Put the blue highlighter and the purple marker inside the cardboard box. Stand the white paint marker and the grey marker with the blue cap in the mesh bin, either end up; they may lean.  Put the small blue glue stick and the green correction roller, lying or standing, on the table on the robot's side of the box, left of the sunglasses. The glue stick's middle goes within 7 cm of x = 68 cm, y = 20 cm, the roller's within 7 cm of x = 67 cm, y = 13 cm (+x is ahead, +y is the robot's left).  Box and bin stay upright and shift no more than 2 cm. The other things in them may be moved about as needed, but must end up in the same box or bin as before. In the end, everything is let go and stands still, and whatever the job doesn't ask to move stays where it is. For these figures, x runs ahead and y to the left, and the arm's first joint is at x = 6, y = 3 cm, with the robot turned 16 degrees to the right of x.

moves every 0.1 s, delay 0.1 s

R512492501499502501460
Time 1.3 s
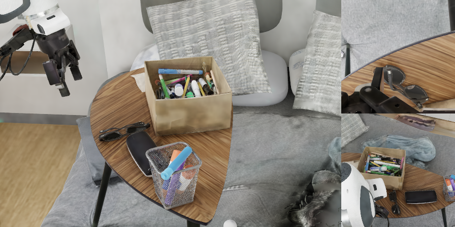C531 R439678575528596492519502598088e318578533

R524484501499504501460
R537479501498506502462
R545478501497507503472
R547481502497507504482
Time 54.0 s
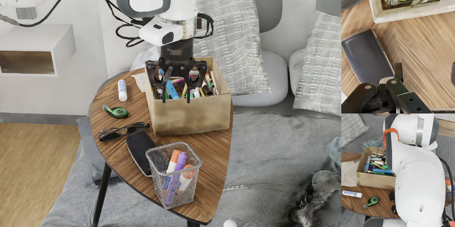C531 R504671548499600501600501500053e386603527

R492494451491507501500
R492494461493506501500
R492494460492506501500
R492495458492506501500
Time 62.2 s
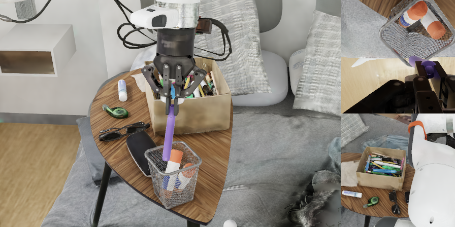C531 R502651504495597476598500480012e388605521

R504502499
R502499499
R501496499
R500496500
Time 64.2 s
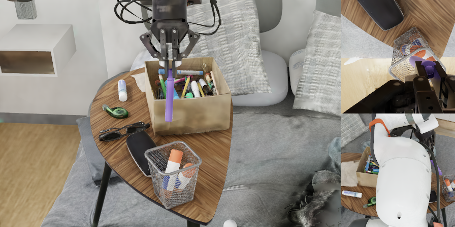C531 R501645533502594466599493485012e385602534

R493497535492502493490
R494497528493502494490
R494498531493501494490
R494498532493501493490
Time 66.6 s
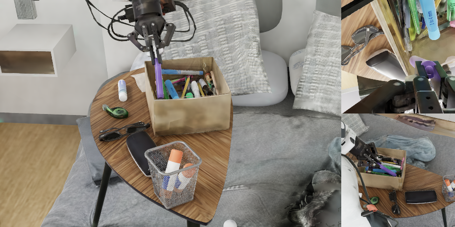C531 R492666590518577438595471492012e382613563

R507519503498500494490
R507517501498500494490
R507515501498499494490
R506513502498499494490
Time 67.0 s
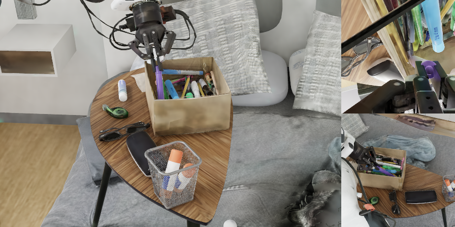C531 R493672591519575437595469492012e383615564

R505511503499499495490
R505511504499499495490
R505512504499499495490
R506513504499499495490
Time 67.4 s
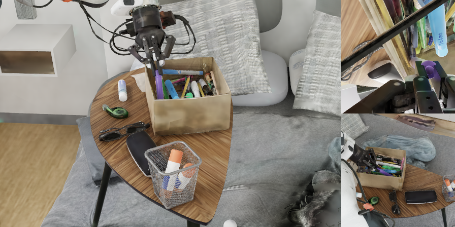C531 R492675590520573435595468493012e382615564

R506511504500499495490
R506510504501499495490
R506508504501499495490
R506507504501498496490
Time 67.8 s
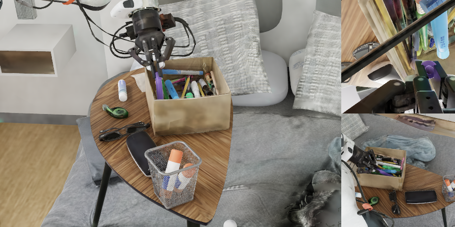C531 R492676590520572434594467493012e382616565

R506506504501498496490
R506506504501498496490
R505504504501498496490
R504502503501499497490
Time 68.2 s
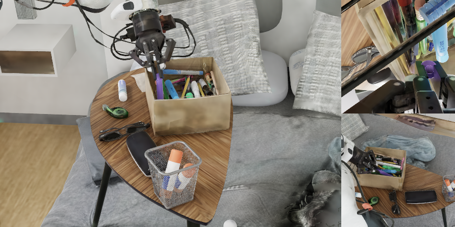C531 R493678591522572434594465493012e382616565

R502499502
R502497501
R501497501
R501497501
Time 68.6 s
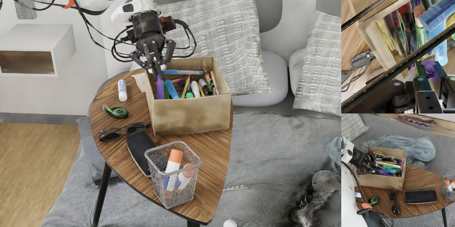C531 R494678591523572434593464493012e382615565

R501497500
R500498499
hold
hold
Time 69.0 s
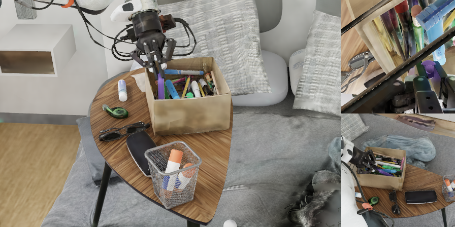C531 R494678592524572435593463494012e382615565

hold
hold
R498500499
R498500499
R498500499500500501514
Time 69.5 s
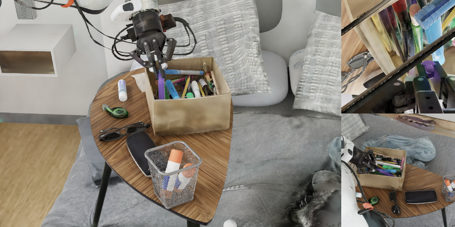C531 R494678592524572435593463494012e382615564

R498500499500500501510
R498500499500500501510
hold
hold
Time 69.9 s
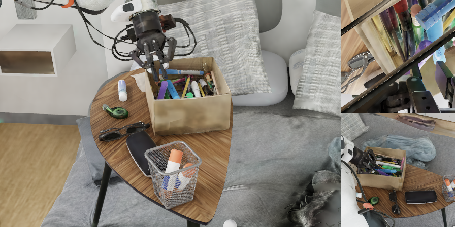C531 R494678591524572435593463494022e382615564

hold
hold
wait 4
R498488505503498501500
R496476511506497502500
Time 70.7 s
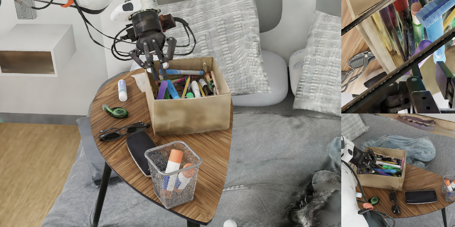C531 R494677591524572435593463494022e382613563

R502467514512493502493
R509463515518490503493
R523473509522488503495
R533485502523487504500
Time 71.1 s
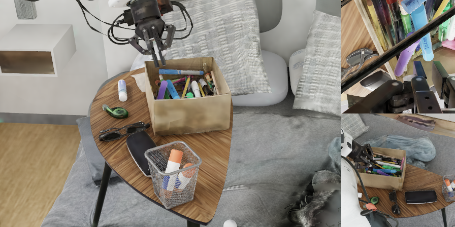C531 R496667596528581449594466497015e381609559

R540501496523487504500
R542512495523487504500
R541521496522487504500
R539525497522487504500
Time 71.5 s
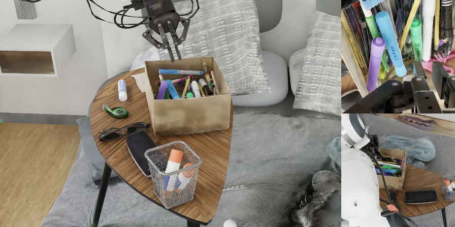C531 R508666594530592474595469502015e384607550

R534530500522487503500
R530532502520488503500
R524531502517490502500
R517528504513493502500
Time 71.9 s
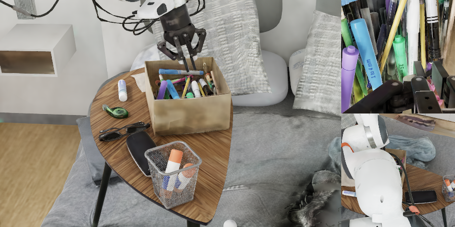C531 R515672592529595494596471507015e387608543

R512525505510494501500
R508522506508496501500
R507520505507497501500
R506518503506497501500
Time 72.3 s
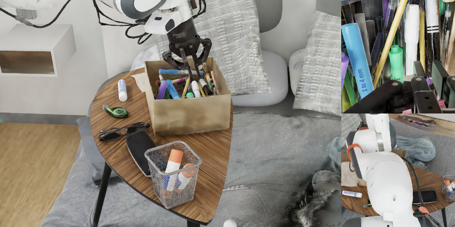C531 R517678593528596506595472510015e389609539

R507517502506497501500
R507517501506498501500
R508518500506498501500
R508515500505498501500
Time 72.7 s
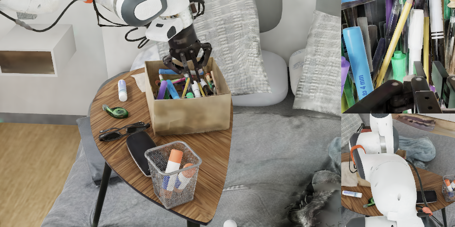C531 R517681593527596511595472511015e390609537

R507512500503499500500
R507510501
R506508502
R506508501
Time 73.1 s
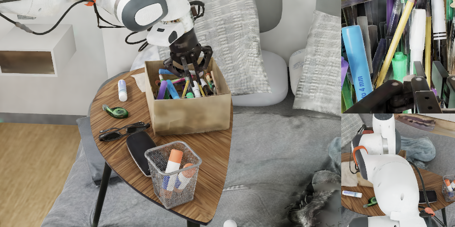C531 R518682593527596512595472512015e390609537

R507507500
R506507500
R506505500
R505503500
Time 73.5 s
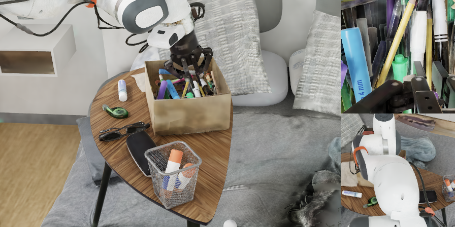C531 R518684593527595513595472512015e391610536

R505500500
R504498500
R502498500
hold
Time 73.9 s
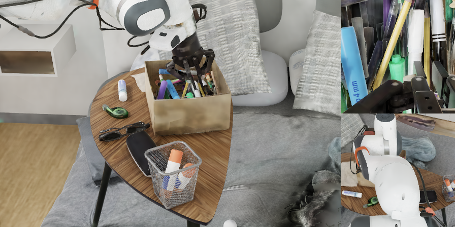C531 R519684593527595514595471511015e391611536

hold
hold
hold
hold
hold
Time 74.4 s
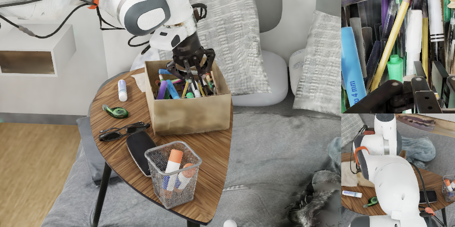C531 R520684593527595514595471511015e392611537

hold
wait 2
R499507499500500502500
R498514498500500503500
R499514499
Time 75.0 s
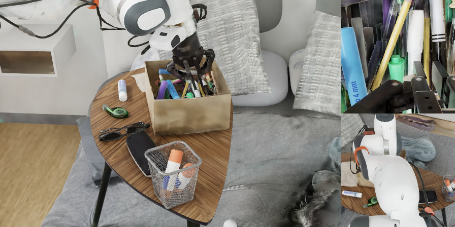C531 R519685593527595514595472511015e392611537

R500515499
R500514500500500502500
R500509500
R500506501
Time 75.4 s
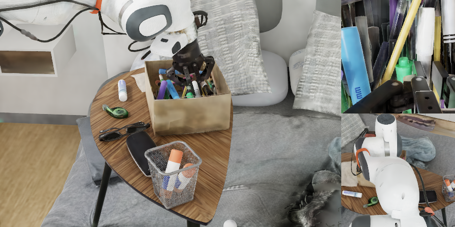C531 R519690593524596513596474511015e393613537

R500504501
R501506501
R501509501
R502512502
R503514502
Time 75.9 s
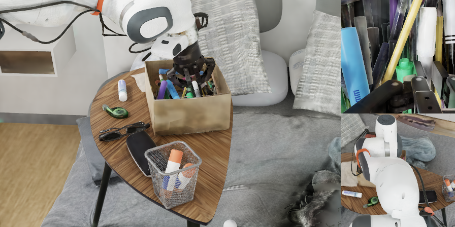C531 R519691593524596513596475511015e393614537

R503515503
R502515502
R502515502
R502515502
R502515502
R502515502
R502515502
R502515502
R502515502
R502515502
R502515502
R502515502500499501484
R502515502500499501484
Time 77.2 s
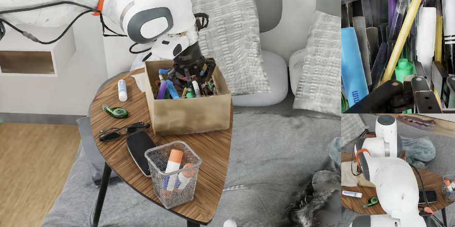C531 R519691593524596513596474511013e393614537

R502515502500499501487
R502514502500500501489
R502514502500500501489
R502514502500500500489
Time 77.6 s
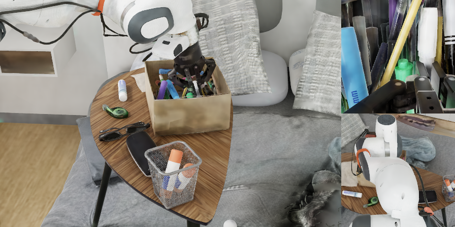C531 R519691593524596513596475511011e394614537

R502514502
R502514502
R502514502
R502514502
R501507501
R499499500
R500497500
R501495500
R502489500
R502483500
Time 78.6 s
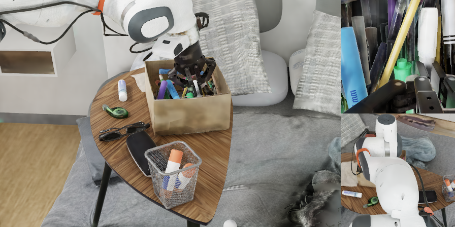C531 R520690593524596513596475511011e394614538

R501472500
R501464500
R499456500
R498450499
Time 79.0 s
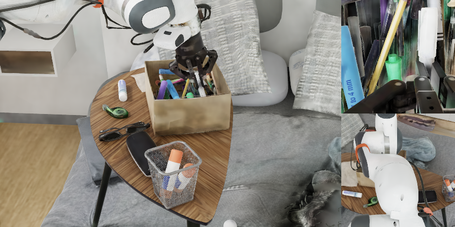C531 R521683593524596513596475511011e393614538

R497462499
R497476499
R497490498
R497498498
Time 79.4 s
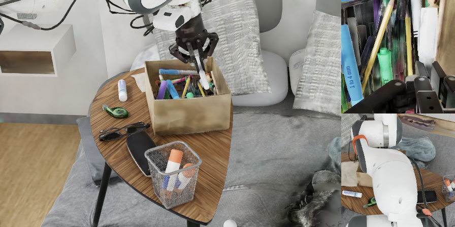C531 R521672593524596513596474511011e393614539

R497500498
R497500498
R498499498
R498499498
R498499498
R498499498
R498499498
R498499498
R498499498
R498499498
R498500499
R498500500
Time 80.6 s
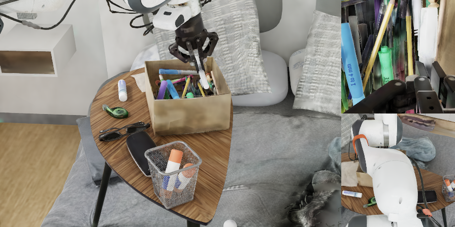C531 R520672593524596513596475511011e393613539

hold
hold
hold
hold
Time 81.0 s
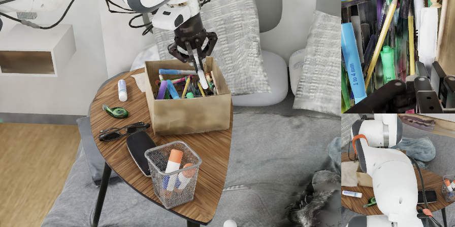C531 R520672593523596513596475512011e392613538

hold
R499489490505500502490
R496477480510500503490
R493473467513500504490
R490473457514500505490
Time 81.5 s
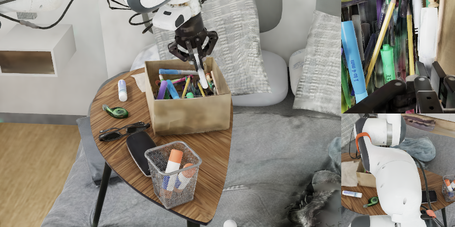C531 R520669590522596519596476510011e392612536

R486478455514500505490
R487486468510500504490
R487491470510500504490
R486492470511500504490
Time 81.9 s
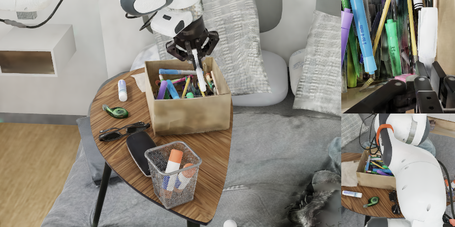C531 R517661576518593533598479506011e388605525

R486491465512500505490
R489493469510500504490
R490492466510500504490
R490492465512500504490
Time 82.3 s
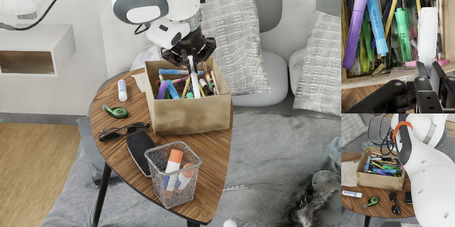C531 R514659565514589543598483504011e385603518

R489491461513500504490
R492492468510501503490
R492492466511501503490
R492492466512501503490
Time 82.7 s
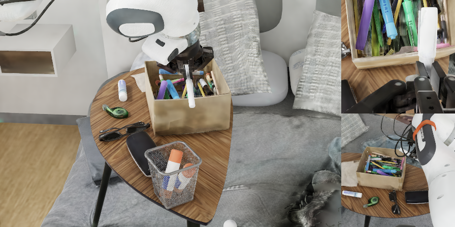C531 R511658555511585552599486502011e383602512

R491491462513500504490
R494493468510500503490
R495493466511501503490
R496493465513501503490
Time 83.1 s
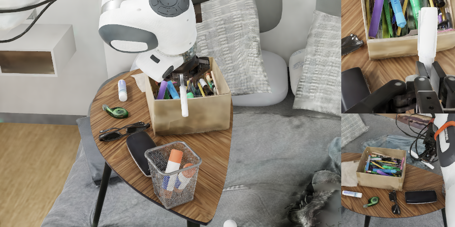C531 R507656544508579561599490501011e381602505

R496493460514501503490
R499495467512500502490
R501497465513500502490
R503496464514500503490
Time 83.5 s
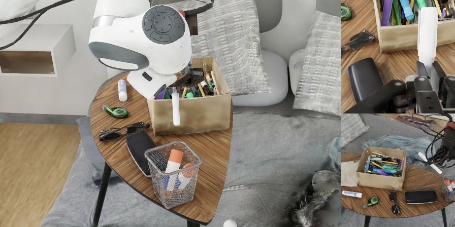C531 R502654532505571570600494499011e380603499

R503496459515501503490
R506496465513501502490
R506498463513501502490
R505499461514501503490
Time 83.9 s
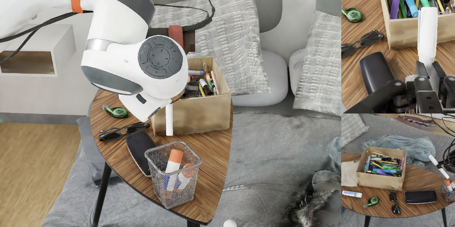C531 R499653521503563578600498498011e380607492

R505499458515501503490
R505507455513501502490
R506515454511501501490
R509529467508501500490
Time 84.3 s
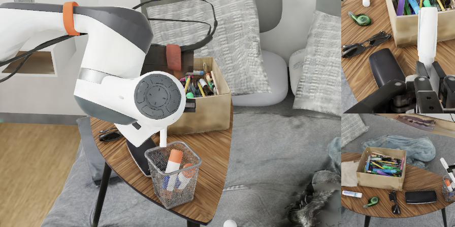C531 R497654509501554584600501498011e382613486

R512538480505501500490
R513538491503500500490
R514536496
R514532495
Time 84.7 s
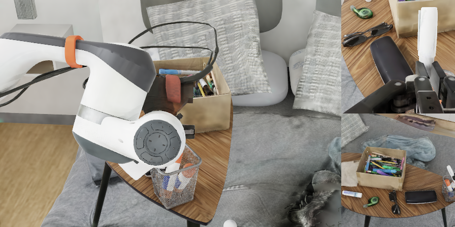C531 R496664505500549587600502499011e384618482

R515529494
R515527494498502499490
R515526493497503499490
R514525493497503499490
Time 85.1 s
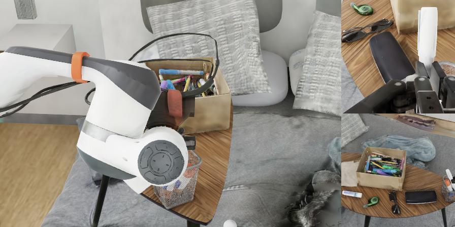C531 R497668505499547588600502500011e385621481

R513524494496502499490
R512524494496502500490
R511524494496502500490
R511524493496502500490
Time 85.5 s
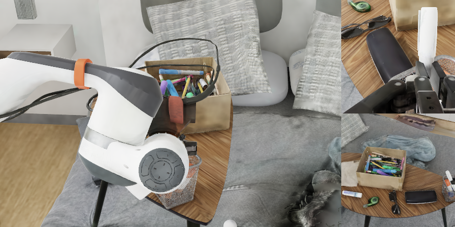C531 R498671505500547588600502499011e385622481

R511522494496502500490
R511519494496502500490
R511517494496502500490
R511516494496502499490
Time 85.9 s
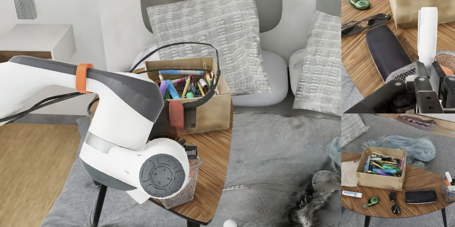C531 R498673505500547589600502499011e385623480

R511515494496502499490
R511515494496502500490
R509513496496501500490
R507508497
